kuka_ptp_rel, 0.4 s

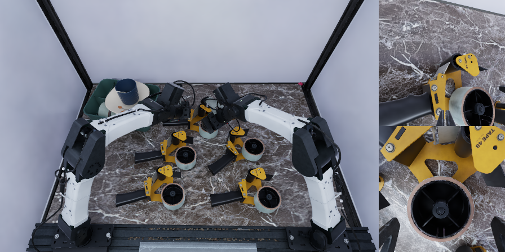R joints 39 127 104 -36 -4 -3, 439 -59 88, 37 36 -86, 66 -75 -4, 95. L joints -40 124 98 -21 -3 -35, 465 51 122, 58 -39 -72, -13 -91 38, 3. Camera -121 12 860, 57 3 -82, 2 -100 -2

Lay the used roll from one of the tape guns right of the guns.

R: PTP_REL {A1 0.08, A2 -0.13, A3 -0.42, A4 0.39, A5 0.12, A6 0.08}
L: PTP_REL {A1 -0.02, A2 0.68, A3 -1.20, A4 1.92, A5 0.11, A6 0.15}
L: GRIP(2.5)
